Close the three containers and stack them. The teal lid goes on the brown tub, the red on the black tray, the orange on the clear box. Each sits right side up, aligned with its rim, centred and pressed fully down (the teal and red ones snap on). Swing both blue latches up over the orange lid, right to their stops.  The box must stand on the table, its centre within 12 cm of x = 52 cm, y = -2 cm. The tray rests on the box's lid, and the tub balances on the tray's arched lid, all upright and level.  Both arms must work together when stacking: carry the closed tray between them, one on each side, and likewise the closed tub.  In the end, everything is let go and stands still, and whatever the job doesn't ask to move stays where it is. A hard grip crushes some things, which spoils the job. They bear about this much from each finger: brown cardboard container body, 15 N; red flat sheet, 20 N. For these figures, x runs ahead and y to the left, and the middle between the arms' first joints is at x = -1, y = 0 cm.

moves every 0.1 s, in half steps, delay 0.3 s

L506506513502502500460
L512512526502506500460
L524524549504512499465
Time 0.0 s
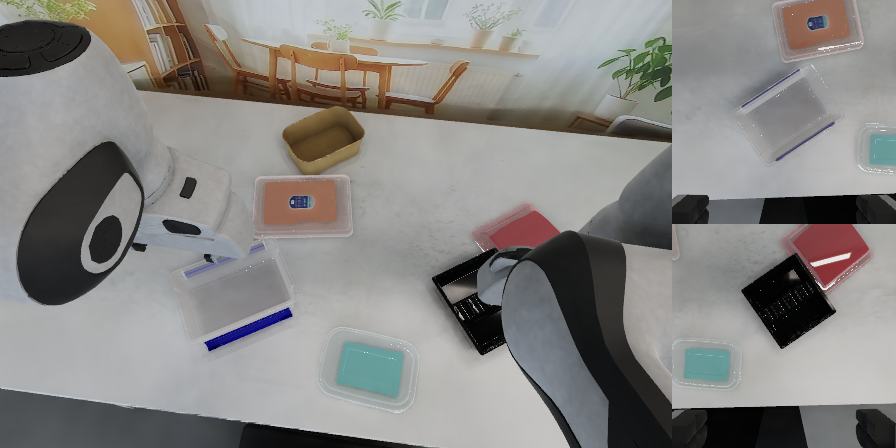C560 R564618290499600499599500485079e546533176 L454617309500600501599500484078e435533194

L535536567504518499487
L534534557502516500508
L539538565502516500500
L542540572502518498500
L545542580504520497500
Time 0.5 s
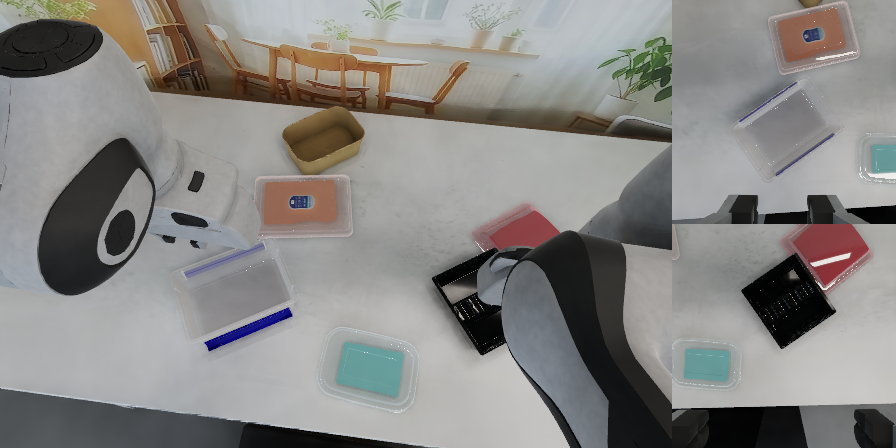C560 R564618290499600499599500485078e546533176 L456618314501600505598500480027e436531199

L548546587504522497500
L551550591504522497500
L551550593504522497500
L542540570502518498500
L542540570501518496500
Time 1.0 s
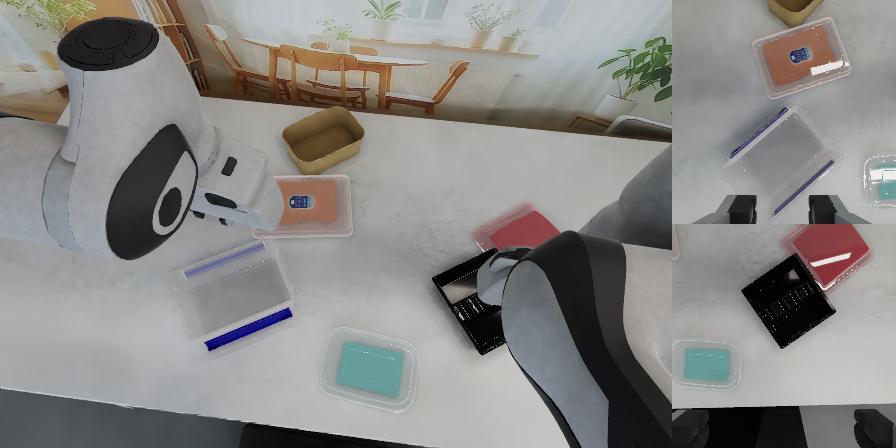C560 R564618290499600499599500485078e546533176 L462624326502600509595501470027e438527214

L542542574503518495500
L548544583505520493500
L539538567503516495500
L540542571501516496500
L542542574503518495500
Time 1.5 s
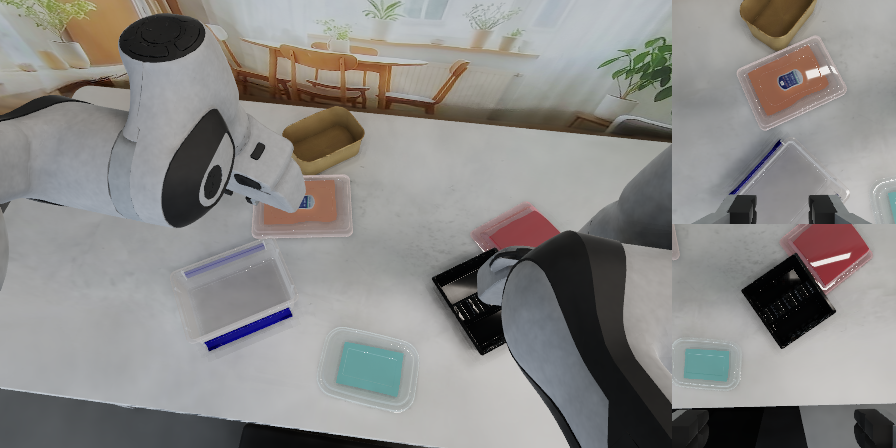C560 R564618290499600499599500485078e546533176 L469631339504599512592501460027e442526231

L546544584505520495500
L539538569503516495500
L540544571503516495500
L543546576503518495500
L548548583505520493500
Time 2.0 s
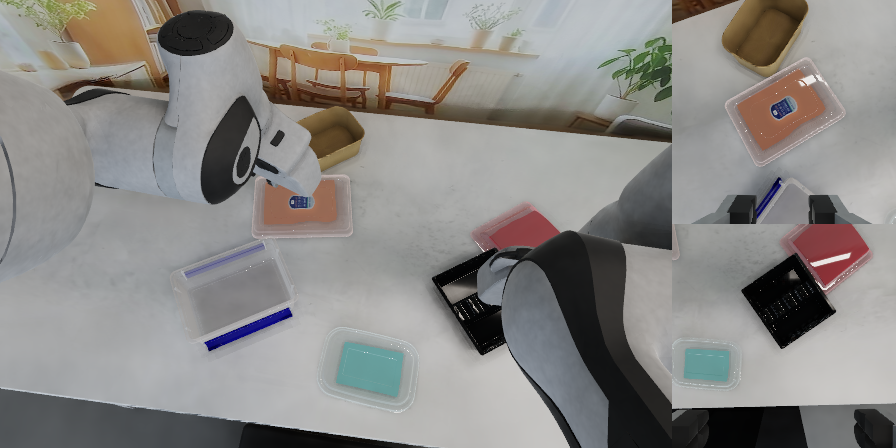C560 R564618290499600499599500485078e546533176 L475637352507599515587501451027e446528245

L541540568503516495500
L542544572503516495500
L543544576503518495500
L548546585505520493500
L540540571503516493500
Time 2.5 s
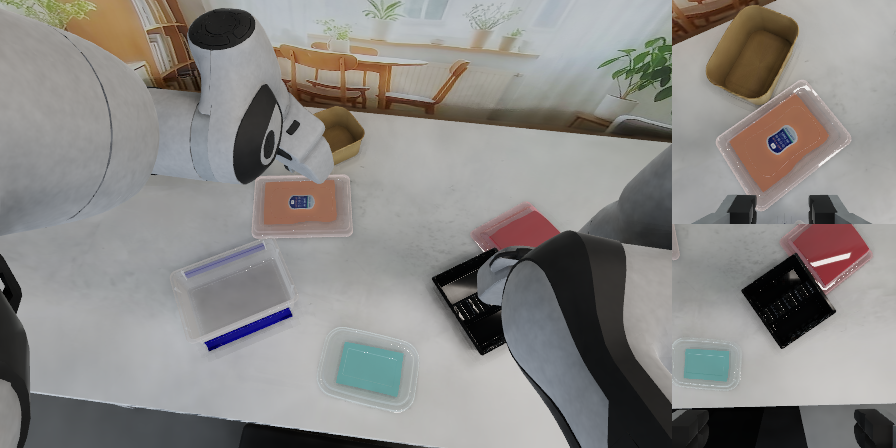C560 R564618290499600499599500485078e546533176 L481643363511598517582501443027e449533258

L538544575503516493500
L537546579505516493500
L541548589505518493500
L534542572505514493500
L536546575505516491500
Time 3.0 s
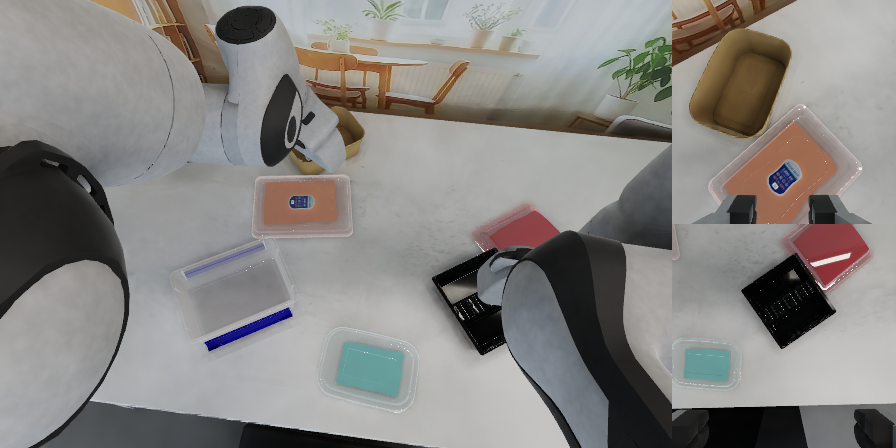C560 R564618290499600499599500485078e546533176 L487648375515597518576501435027e453539269

L539546579505518491500
L545548588505520491500
L536542573503516491500
L539544577503516491500
L539546579503518491500
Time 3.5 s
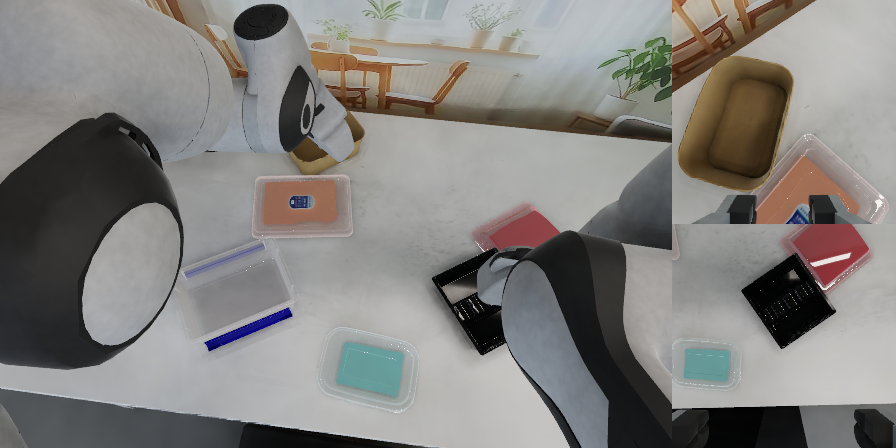C560 R564618290499600499599500485078e546533176 L493654387519596520569501428027e454547280

L542548586503520491500
L533540568501514492500
L533540566499514492500
L530538560499514492500
L530534558499514492500
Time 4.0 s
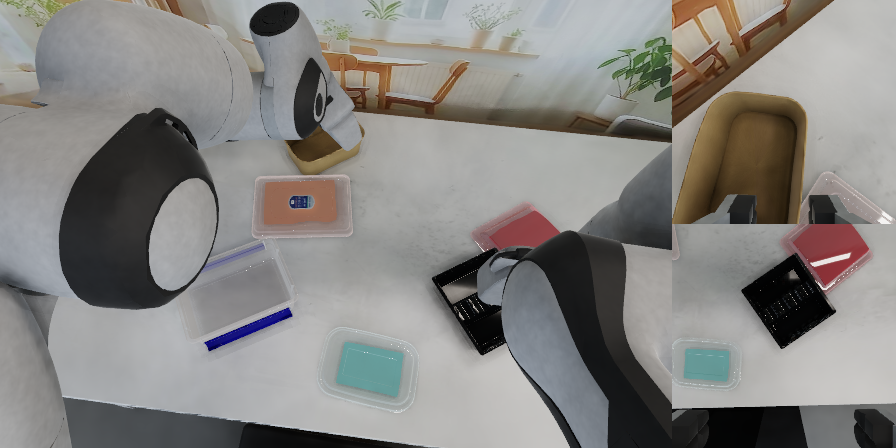C560 R564618290499600499599500485078e546533176 L499660399524595522562502421027e455558290

L526530550499512494500
L521530543499510494500
L520528537499510494500
L517526532499510496500
L515526528497508496500
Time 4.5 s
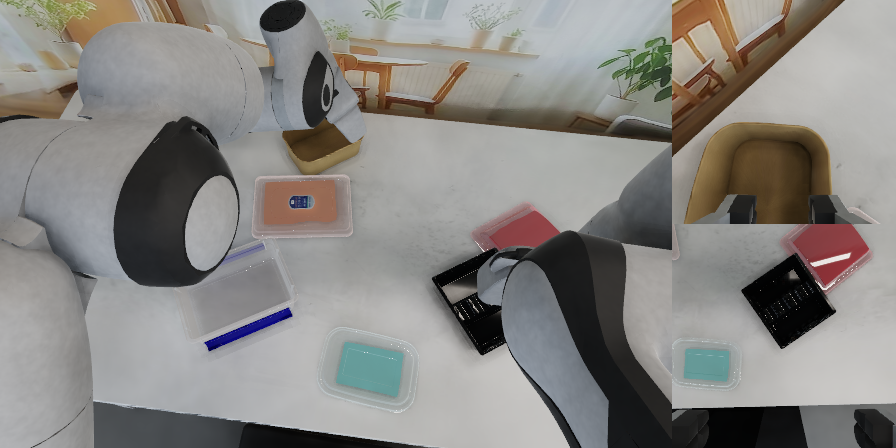C560 R564618290499600499599500485078e546533176 L504665408528594521557502418027e456568296

L509522521497506496500
L509520519497506496500
L509520517497506496500
L511522517497508496500
L508520515498506498500
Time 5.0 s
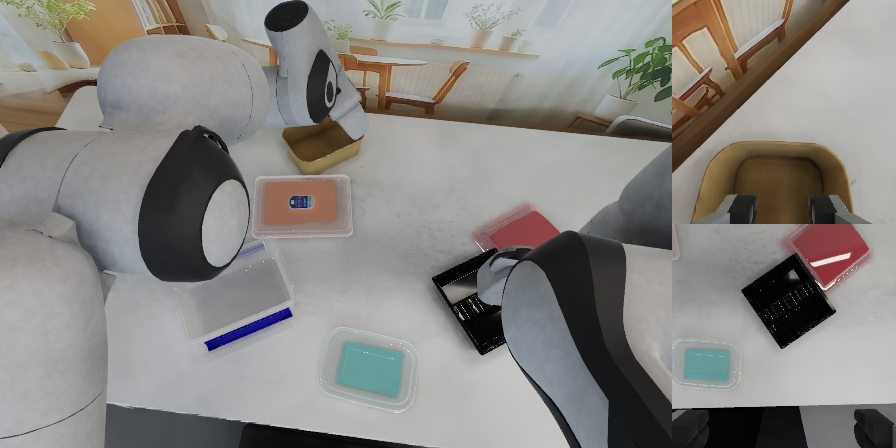C560 R564618290499600499599500485078e546533176 L506667412530593521554501416027e457574299

L508518511498506498500
L505514507
L505512505
L505510503
L503510504
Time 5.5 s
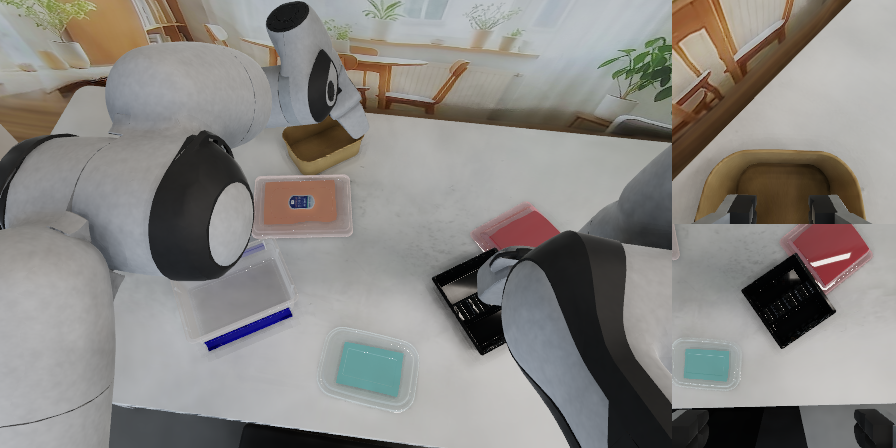C560 R564618290499600499599500485078e546533176 L507669414531593520553501415027e457577301

L502508502
L500506502
L498504502
hold
hold
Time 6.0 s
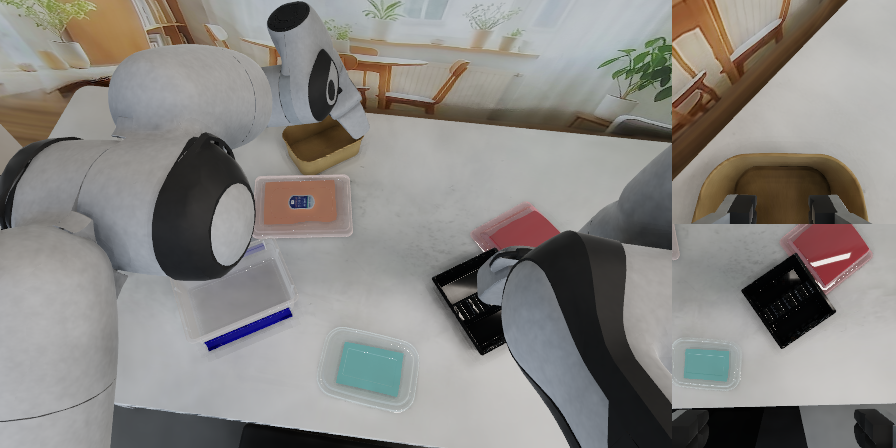C560 R564618290499600499599500485078e546533176 L507670415532593519552500414027e457579301

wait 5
L500510498
L501520496
L501540496
L501556496
L502558500
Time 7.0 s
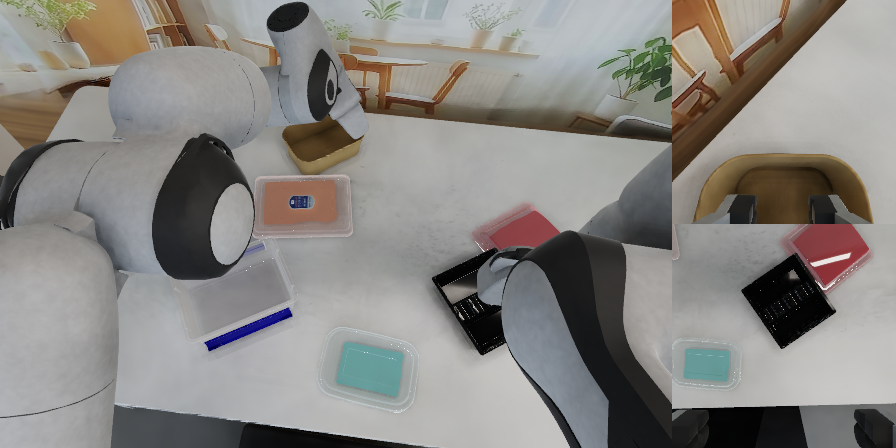C560 R564618290499600499599500485078e546533176 L507671415532593519551500414027e457580302

L503554504
L504540510506498499500
L504530512506498499500
L504516512506498499500
L506508511506498499500
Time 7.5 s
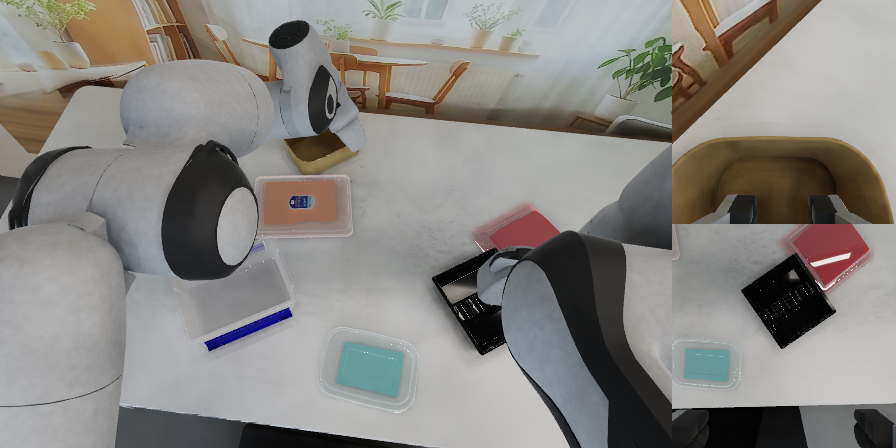C560 R564618290499600499599500485078e546533176 L507680413532593516551498414027e457584303

L512502510506498499500
L520500509506498499500
L528502510506498499500
L532504509506498501500
L536504508
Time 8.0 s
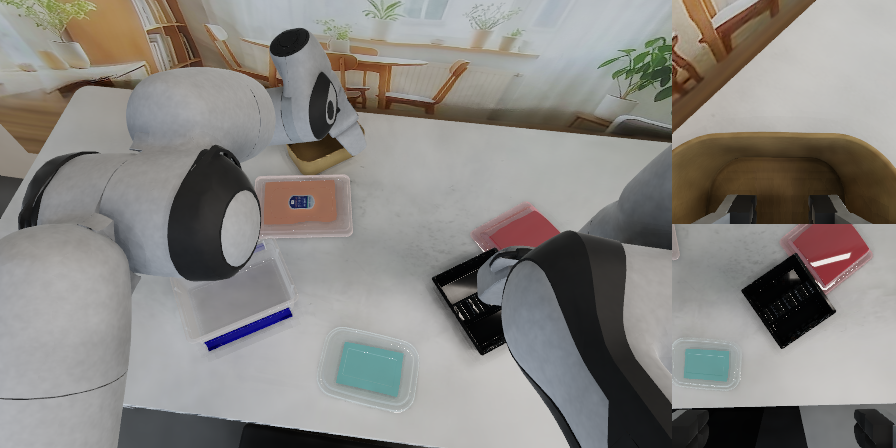C560 R564618290499600499599500485078e546533176 L507682414532593517551498414027e457586304

L536506510504496501500
L538504512504494501500
L540504512504492501500
L549504512502492502500
L557506513502492502500
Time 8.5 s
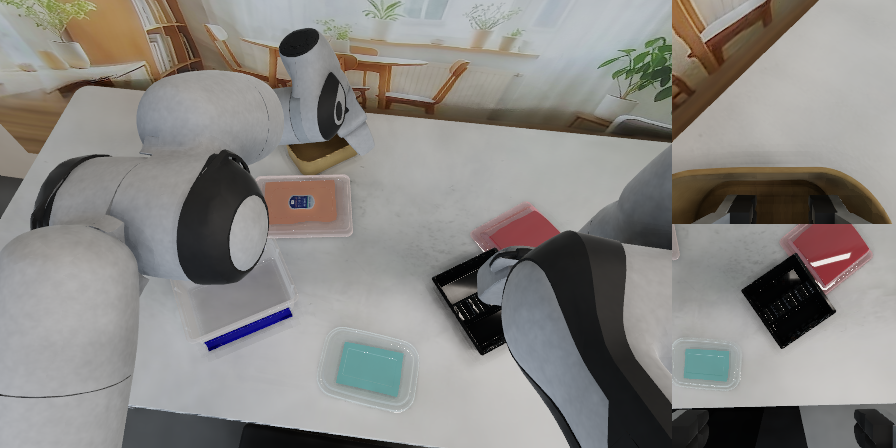C560 R564618290499600499599500485078e546533176 L512682414533593517550499413027e459588304

L565506514503494504500
L571506513503496504500
L575506510503500504500
L574506506503504504500
L571506501503510504500
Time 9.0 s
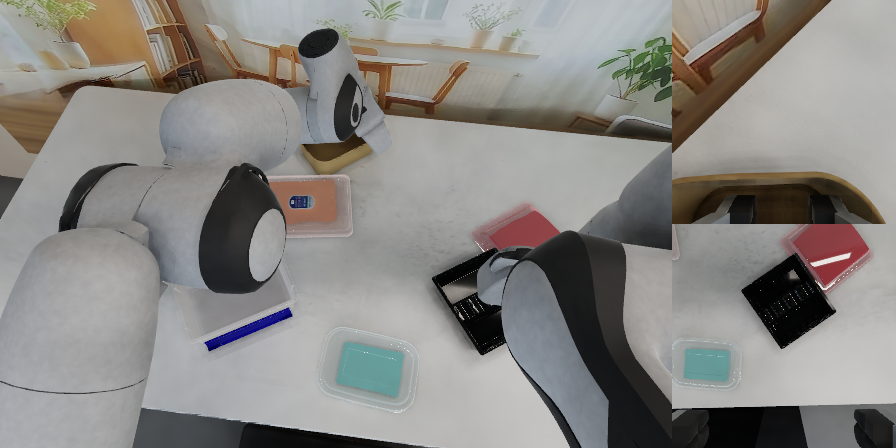C560 R564618290499600499599500485078e546533176 L521682415534592518551499414027e463592304

L568506495503514504500
L563504490503518504500
L561504486502522502500
L554502481502524502500
L549502480502524500500
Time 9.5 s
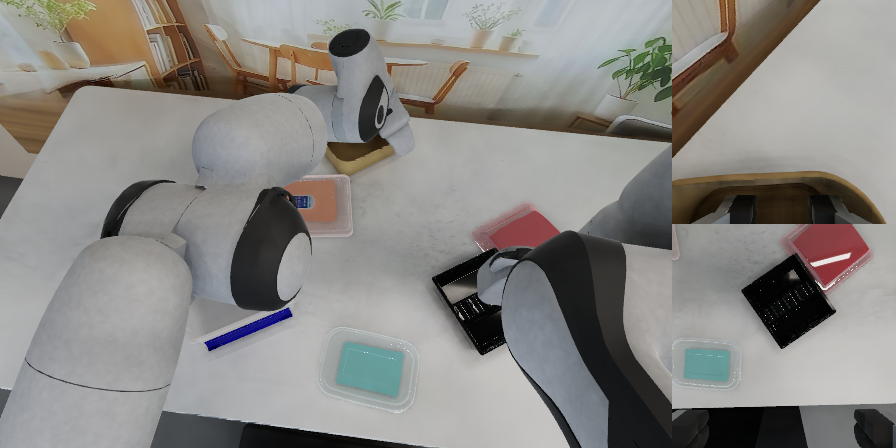C560 R564618290499600499599500485078e546533176 L534682414534593516545499411027e469599303

L547502478502524500500
L545502475502526500500
L546502472504526499500
L548502470504526499500
L551502465502526500500
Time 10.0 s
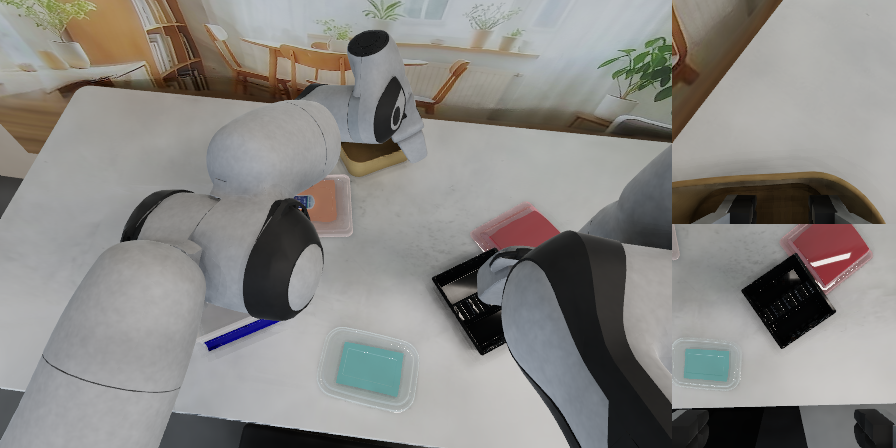C560 R564618290499600499599500485078e546533176 L542682410536593511532499405027e472602302

L553504461502526502500
L554502459502526502500
L556502457502526502500
L556502455502526500500
L555502453502524500500
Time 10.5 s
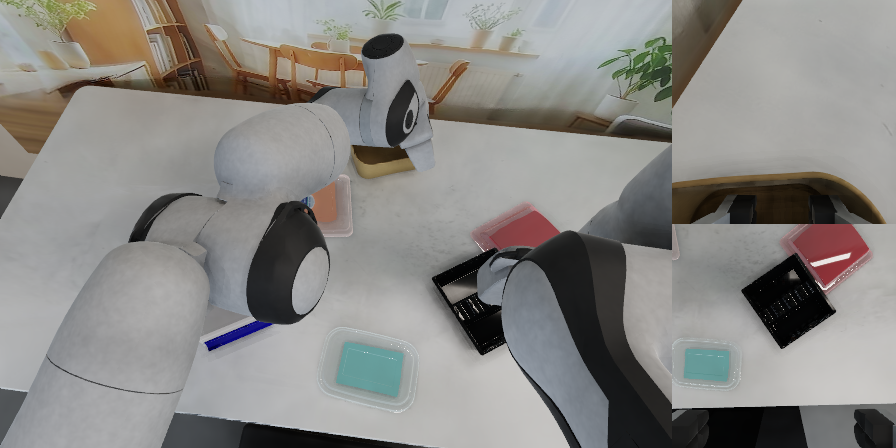C560 R564618290499600499599500485078e546533176 L549682404537593505516499401027e474602301

L548504456500520500500
L542504459500518502500
L527506469500512502500
L517504479500508502500
L501502492
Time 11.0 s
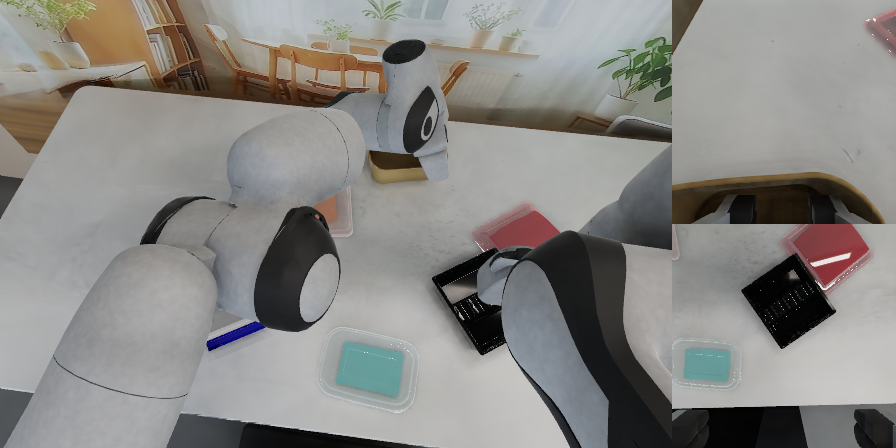C560 R564618290499600499599500485078e546533176 L558682397538592501502500400027e477602300

L488500500
L481492505
L475482508
L480462503
L489442498
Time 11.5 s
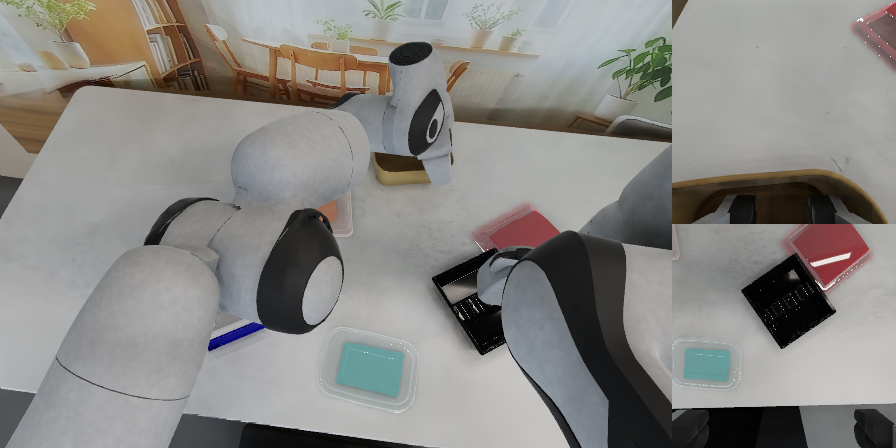C560 R564618290499600499599500485078e546533176 L559682396538593499499500400027e477602300

L498430490
L504428485
L503448481
L501470480
L498490478
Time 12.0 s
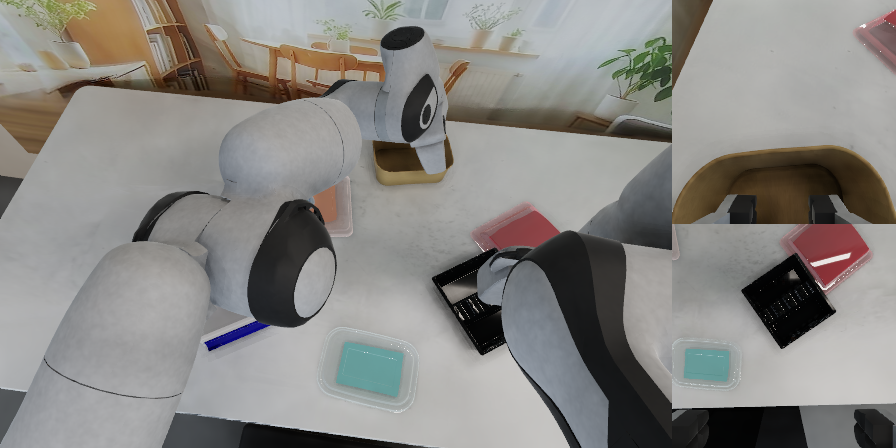C560 R564618290499600499599500485078e546533176 L556676399538592500498501400027e476599300

L497500480
L497500480
L499498484
L500498488
L503500491
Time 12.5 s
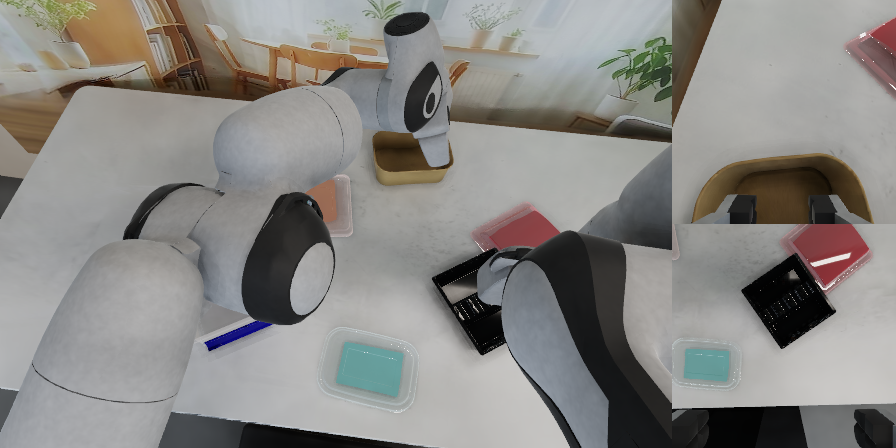C560 R564618290499600499599500485078e546533176 L557671398538593500497501400027e475595300

L501502496
L502504500
L500504502
L501502504
L503502504
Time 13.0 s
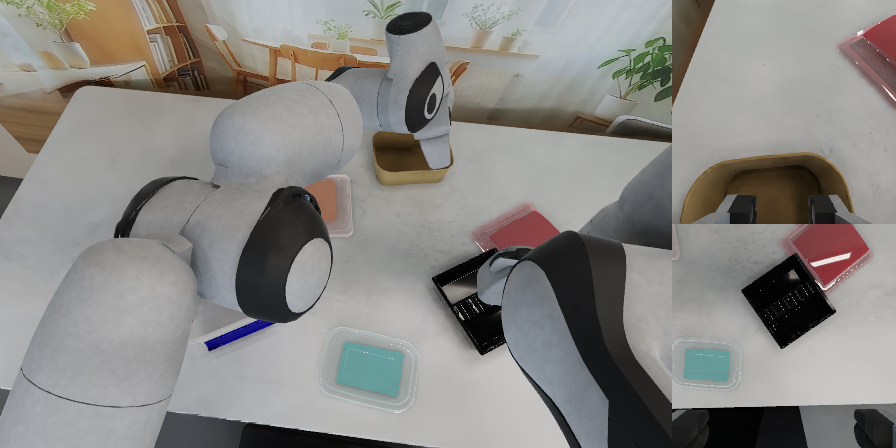C560 R564618290499600499599500485078e546533176 L556670396537593498497500400027e475592299

hold
hold
hold
hold
hold
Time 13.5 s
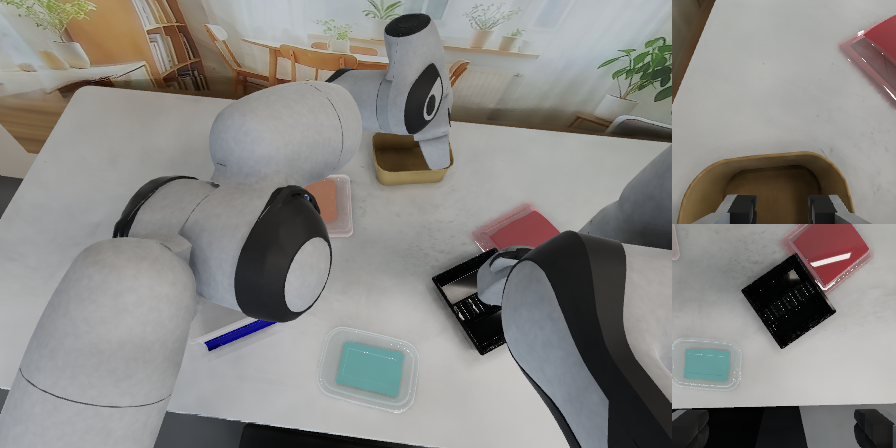C560 R564618290499600499599500485078e546533176 L556670396537593499498499400027e475592299

hold
R503512504498496500477 L500498498
R505526507498492498477 L499494492502498500500
R511550517496486499488 L495488481502496500500
R514572524492478499509 L491484467500494500500
R519594529490472500500 L485476454498492502500
R523604533488470500500 L477472447498492502500
R523598533488472500500 L475470447499492504500
R521600533488472500500 L471470444497492505500
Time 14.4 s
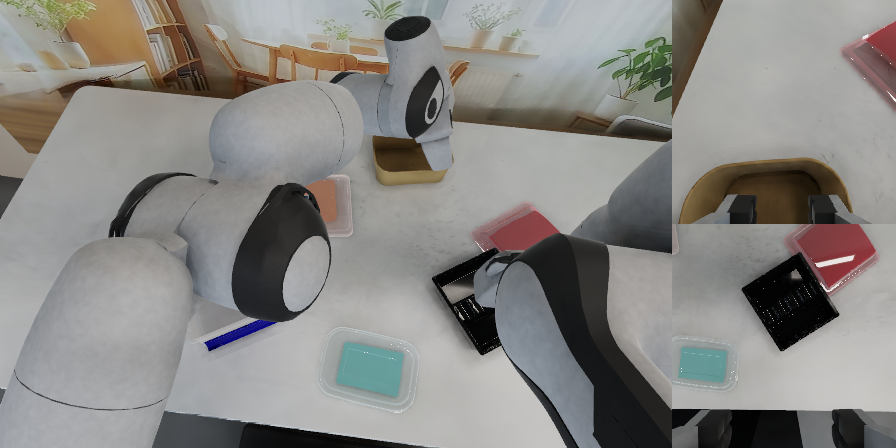C560 R565623291500600498600500491054e547532181 L557670395539592501500501400027e474590299

R520598537488470500500 L470472442497492505500
R520596539489468498500 L470472440496492503500
R521598543488468498500 L470472440498492502500
R523602545488468498500 L470472438498492502500
R523600545488468498500 L472472438498492502500
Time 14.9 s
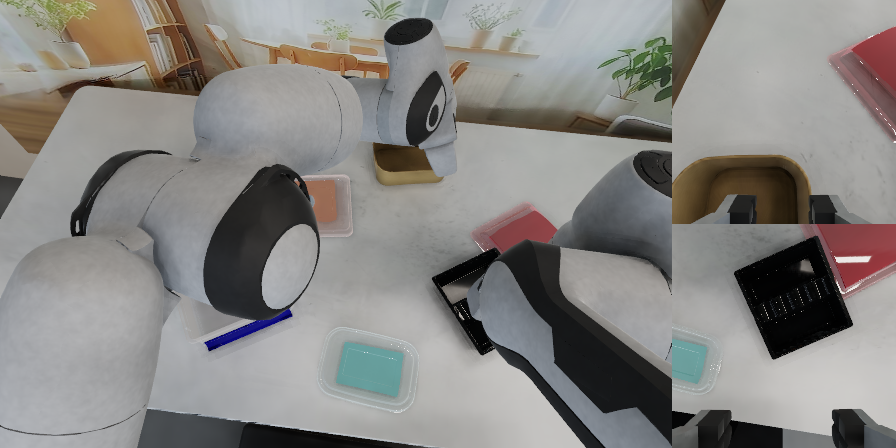C560 R568640295500600493600500506054e550527199 L556665389538592503505501400027e472579296

R523604545488468498500 L472472438496492503500
R523606545487468496500 L472470438498492502500
R523598543489470496500 L474472441498492502500
R520590539491472497500 L475474445498492502500
R520578535491476497500 L478478451498494502500
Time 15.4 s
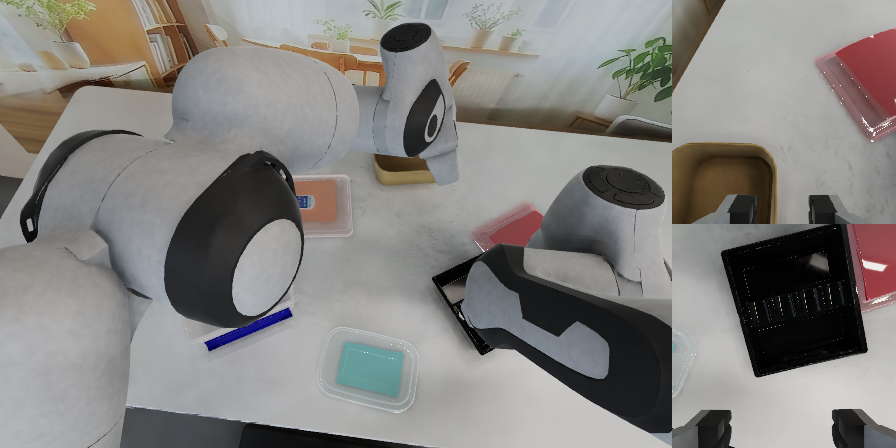C560 R571655301503599487597500524054e554527219 L553661382538592505510501400027e469569292

R517566532493478497500 L479482457498494502500
R516552526495484497500 L482486464
R514544522496486499500 L483488470
R511538518498488498500 L486488474
R511534517498488498500 L486490476
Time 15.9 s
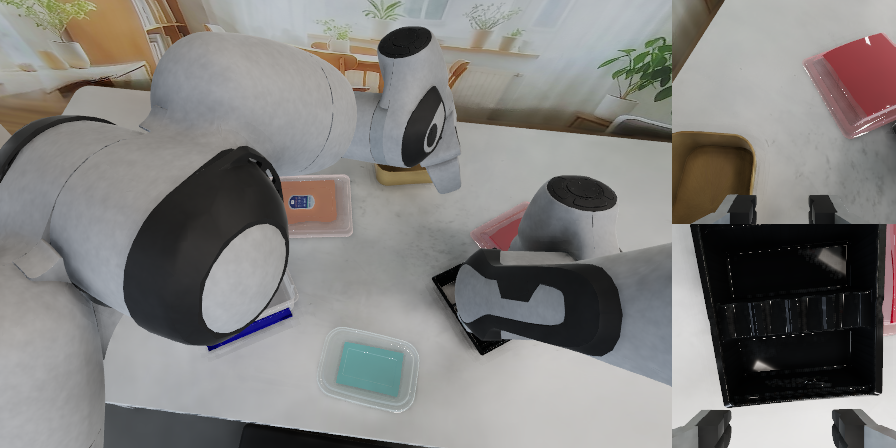C560 R574669305506598483593500536054e556531236 L551658376537593506514501401027e468562288

R510530515498488498500 L488490478498496500500
R510530515498490498500 L489490480
R510530515497490496500 L491490479
R510530515497490496500 L491490479
R510526513500492498500 L491492481
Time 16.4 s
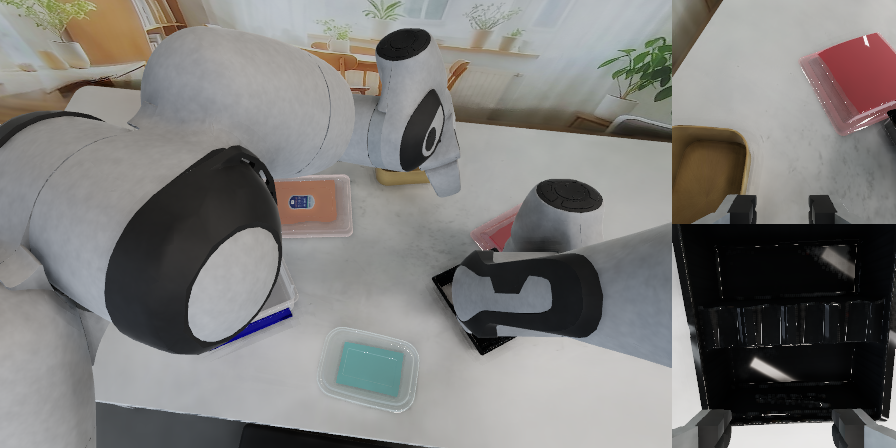C560 R574674307507598482591501540054e557534243 L550657373537593506515501401027e467559287

R508520511500494498500 L491492483
R506516509 L492494485
R505512507 L492494487
R505510507 L494494489
R505510507 L495496493
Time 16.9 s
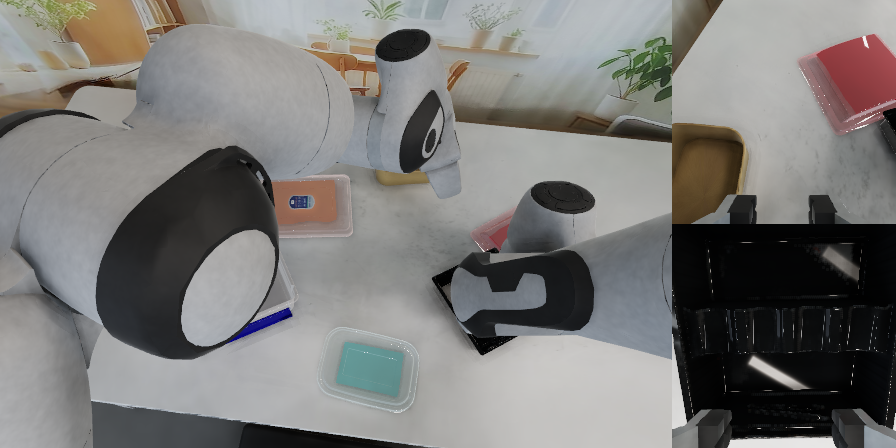C560 R575676308508598481591501542054e557535246 L550656372537593506516500401027e467558286

R505510507 L497498496
R503508506
R503504504
hold
hold
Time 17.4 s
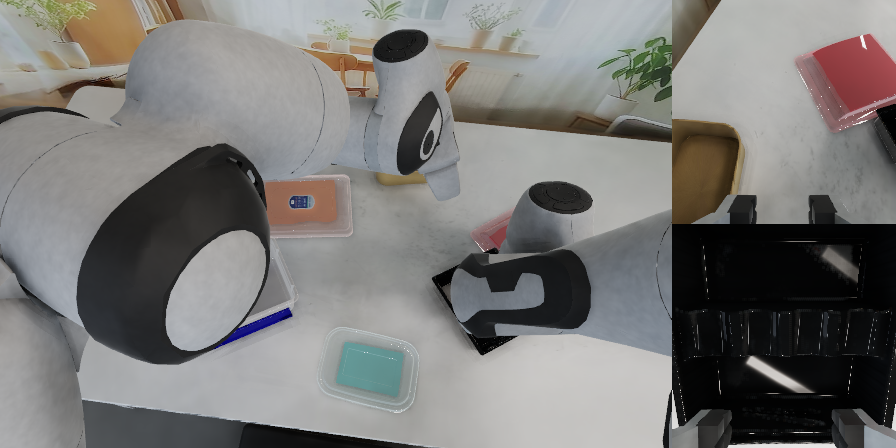C560 R576677308509598481590500544054e557536247 L549656371537593506516500401027e466556285

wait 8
R498508498
R496518499
R496530499
R496540499
R496542499
R498540498
